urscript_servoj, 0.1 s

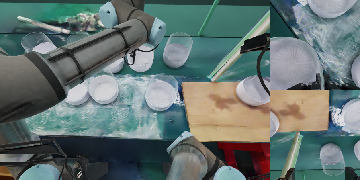R joints 44 -127 111 -96 -70 -40, 372 -369 437, 49 -2 -87, 3 100 -1, 88. L joints 52 -65 81 -101 -90 -90, 580 13 183, -8 5 -100, -78 62 9, 8. Camera 78 -7 748, 45 1 -89, 1 -100 -1
servoj([0.7686, -2.2220, 1.9346, -1.6724, -1.2293, -0.7023]) # right
rq_move(0) # right
servoj([0.9023, -1.1263, 1.4052, -1.7600, -1.5774, -1.5706]) # left
rq_move(232) # left

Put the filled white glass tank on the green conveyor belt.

servoj([1.0007, -0.8881, 1.0779, -1.6733, -1.5686, -1.4728]) # left
rq_move(254) # left
